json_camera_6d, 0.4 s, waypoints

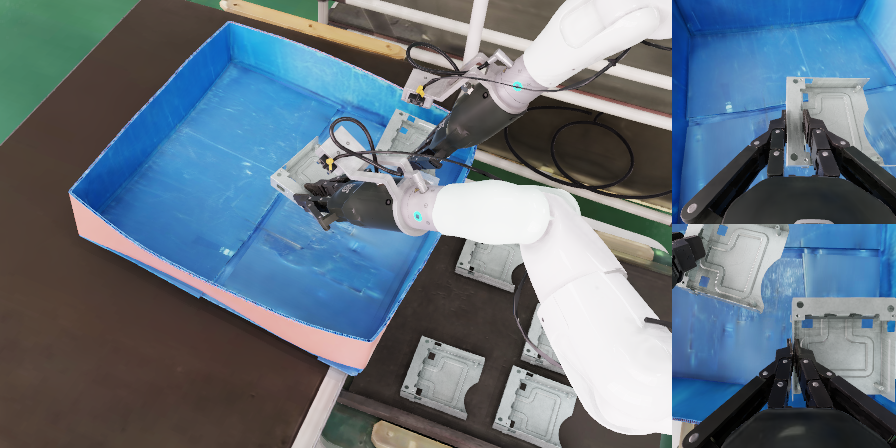R 113 -90 1214, -53 39 76, 36 -70 61, 2. L -45 -45 1153, -62 -9 78, 64 -64 43, 19. Camera 1239, 0 -62 -79
{"right": {"position": [0.113, -0.090, 1.214], "rotation": [-0.768, -0.597, -0.230, 0.364, -0.703, 0.610], "gripper": 0.002}, "left": {"position": [-0.045, -0.045, 1.153], "rotation": [-0.460, -0.763, -0.455, 0.638, -0.640, 0.428], "gripper": 0.019}}

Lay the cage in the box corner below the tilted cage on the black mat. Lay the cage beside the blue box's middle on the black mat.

{"right": {"position": [0.163, -0.123, 1.162], "rotation": [-0.788, -0.582, -0.200, 0.342, -0.684, 0.645], "gripper": 0.000}, "left": {"position": [0.034, -0.016, 1.103], "rotation": [-0.366, -0.891, -0.268, 0.829, -0.443, 0.340], "gripper": 0.000}}
